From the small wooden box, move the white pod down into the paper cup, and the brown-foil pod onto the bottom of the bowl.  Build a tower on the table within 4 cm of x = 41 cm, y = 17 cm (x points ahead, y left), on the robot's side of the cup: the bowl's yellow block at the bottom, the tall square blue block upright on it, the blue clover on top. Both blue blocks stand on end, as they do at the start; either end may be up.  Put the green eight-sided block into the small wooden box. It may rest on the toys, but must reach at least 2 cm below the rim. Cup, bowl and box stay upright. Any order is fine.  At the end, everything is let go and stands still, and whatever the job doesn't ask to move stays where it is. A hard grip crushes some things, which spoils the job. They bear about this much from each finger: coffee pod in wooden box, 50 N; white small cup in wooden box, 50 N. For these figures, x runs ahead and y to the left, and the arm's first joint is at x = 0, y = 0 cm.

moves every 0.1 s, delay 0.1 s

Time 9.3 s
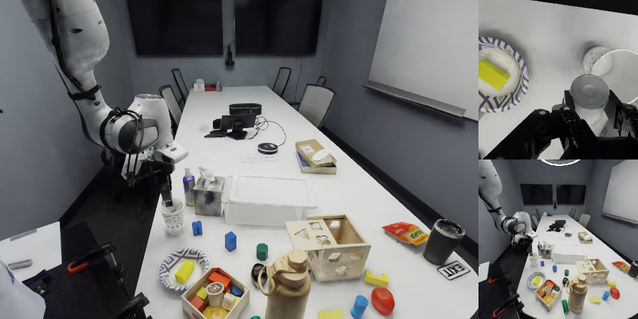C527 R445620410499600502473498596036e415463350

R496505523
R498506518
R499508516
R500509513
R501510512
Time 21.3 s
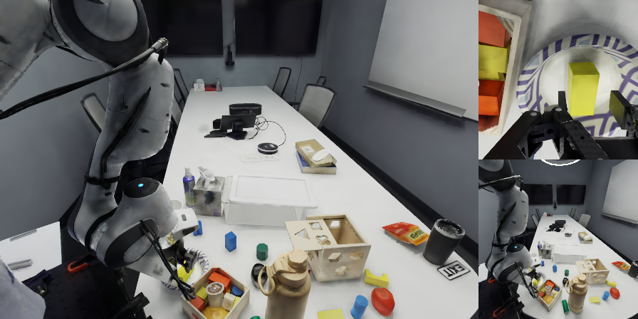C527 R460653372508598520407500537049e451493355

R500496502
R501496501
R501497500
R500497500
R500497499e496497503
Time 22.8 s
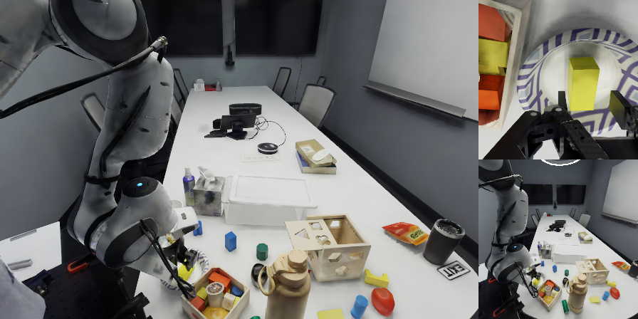C527 R461652372508597521407500537049e451492355

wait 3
R501508501
R501514503
R502517503
R503520505
R504523504
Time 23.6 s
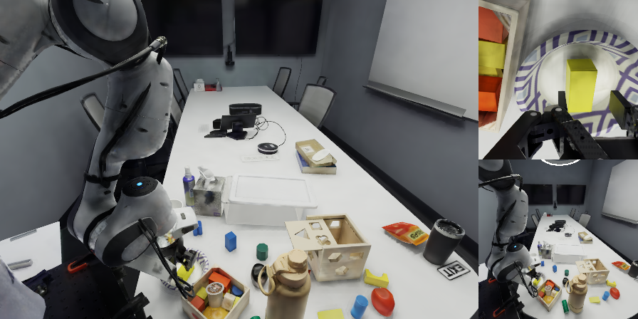C527 R460652372508598521407500537049e451493355

R504524504
R504523504
R503523504
R503522504
R503522504
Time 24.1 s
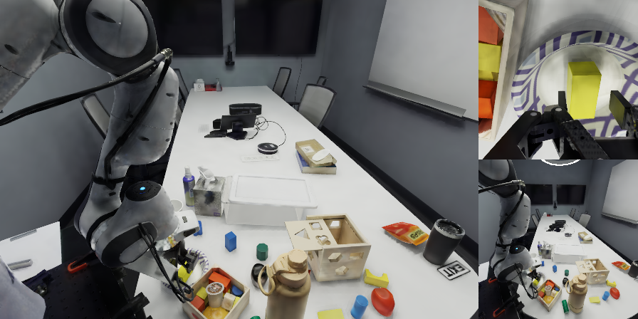C527 R461656373508598520407500537049e454496354

R503519504
R503516503
R502514503
R502512503e506513501
R502512503e505512502
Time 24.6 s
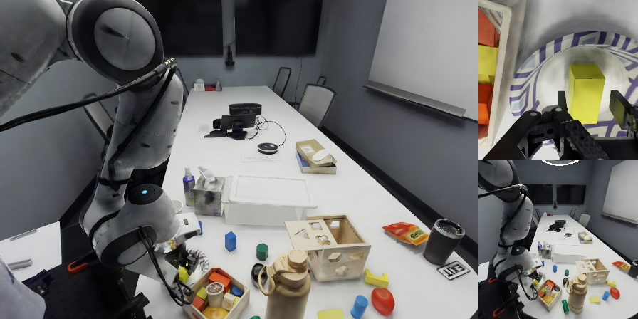C527 R461658374508598520407500537049e456498352

R501512502
R501511502
R500508501
R501505501e501505502
Re498501503
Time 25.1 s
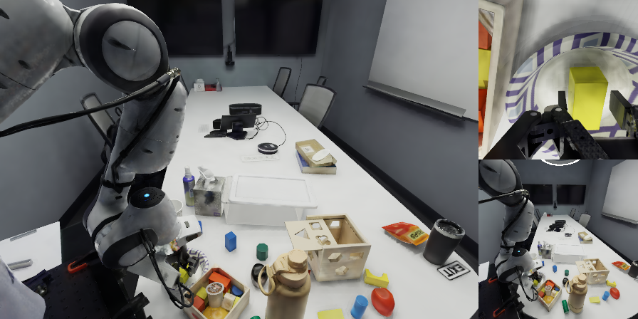C527 R461661374508598520407500537049e458501352

hold
R500497500
R500497499
R500497499e496497504
R500497499e496497504
R500497500e496497504
R500497500e496497504
R499497500
R500497500
R499497500500500499460
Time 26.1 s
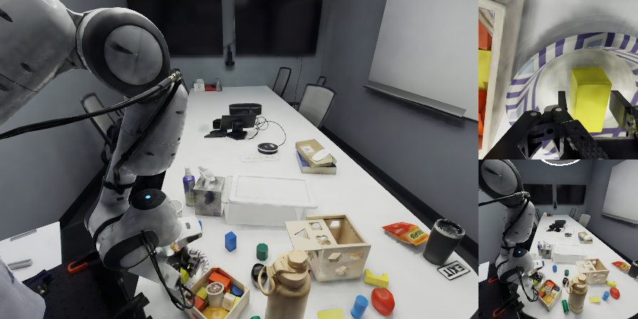C527 R461662374508598521407499537049e459502352

R499497499500500500460
R499498499500500500460
R499498499500500500464
R500498500500500500469
R500498500500500500470
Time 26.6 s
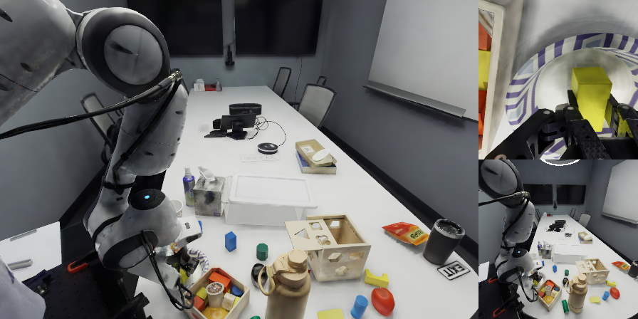C527 R461662374508598521407500537030e459502352

R500498500500500500470
hold
hold
hold
hold
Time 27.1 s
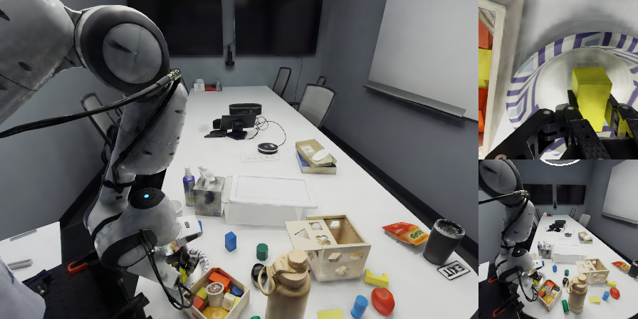C527 R461661374508597521407500537030e459501351

R498494500
R496486500
R491475503
R487465505499499500490
R480463511499498500490
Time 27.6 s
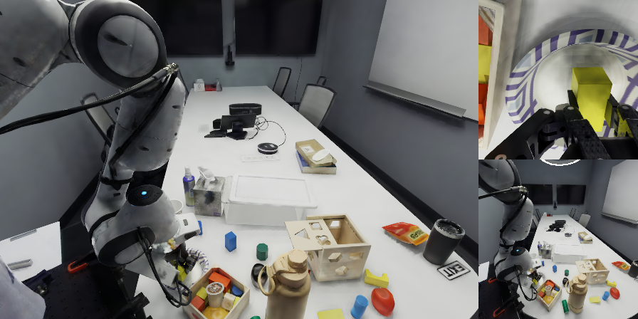C527 R460658375508597522407500537030e457498351

R475464516499497500490
R470473523498497501490
R467480527497497501490
R466489532497497501490
R466494534498498501490
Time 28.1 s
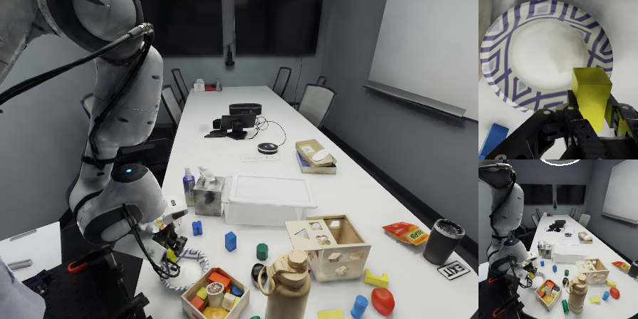C527 R452647382508597522405500532030e448488354

R468497536498498501490
R471499537
R476500540499499502490
R479501544499499501490
R485512541499499501490
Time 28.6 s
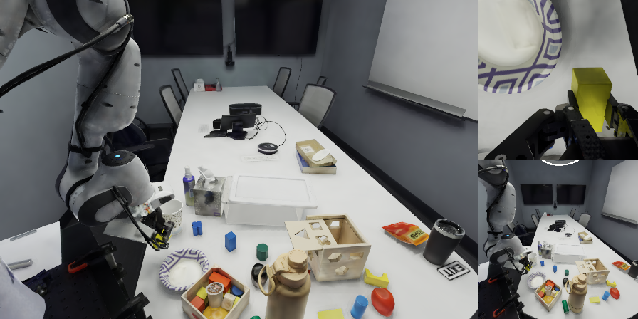C527 R440645394507597522404501528030e437485362

R490523537
R494523527
R498532518
R501536512
R502537510
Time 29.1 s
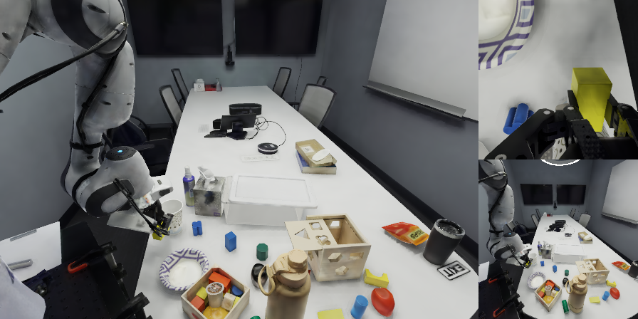C527 R436648403506597522403500525030e433487368

R503536509
R502532508
R502529507
R502524507
R502522507
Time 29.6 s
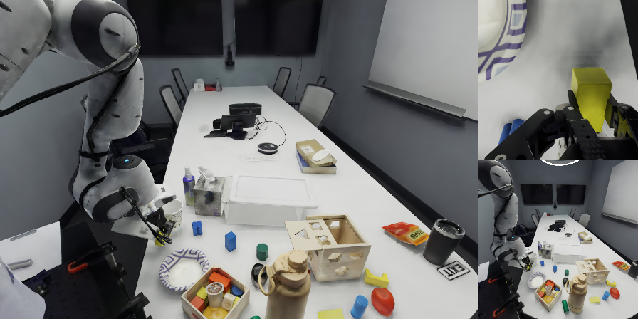C527 R436655404505598521404499527030e435494371

R503521507
R503522507
R503521506
R502519506
R502516506
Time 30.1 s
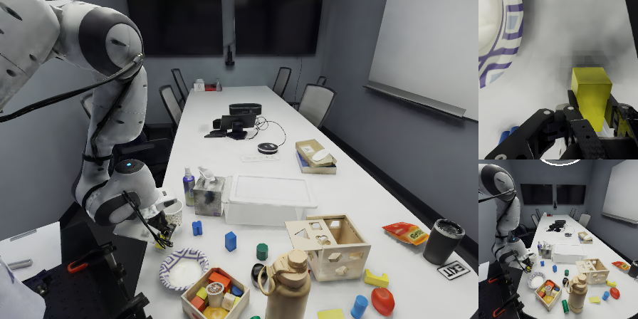C527 R437659404505598520404499527030e436498372

R502514506
R502512506
R502512505
R501511505
R500508504
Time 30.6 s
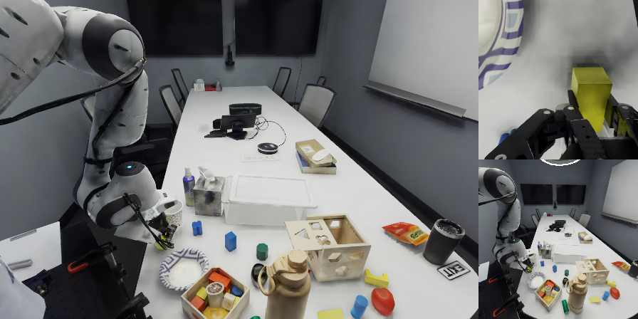C527 R437661405506598521404500527030e436500374

R499505502
hold
hold
hold
hold
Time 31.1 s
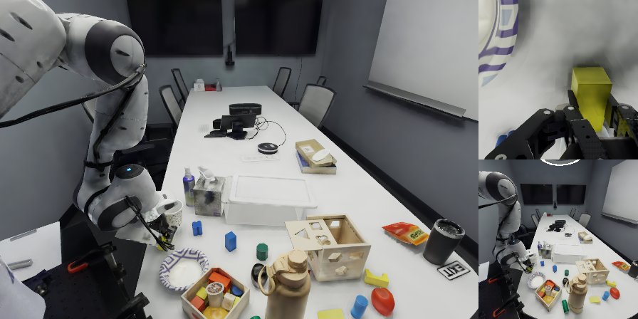C527 R437662406507597521404501527030e435502375

hold
R500500499500499501518
R500500499500499501518
R500501499500500501518
R500500499500500501511
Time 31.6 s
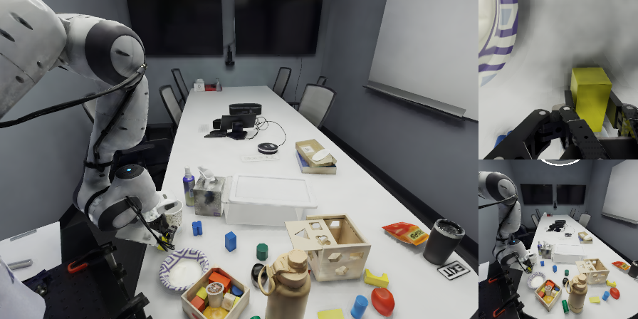C527 R437663406506597521404500527041e435502375

hold
R501497500
R500497501
R499497501
R498497501
